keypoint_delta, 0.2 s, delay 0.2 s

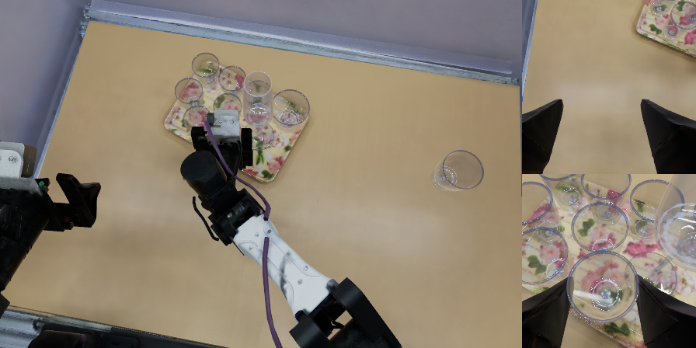R -70 679 259, 3 32 95, 100 1 -4, 62. L -322 548 120, 6 52 85, 100 0 -8, 82. Camera 757, 0 97 24, 100 0 0

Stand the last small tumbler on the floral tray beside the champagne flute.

R503508496518501498483500500 L500500500504500500496500500
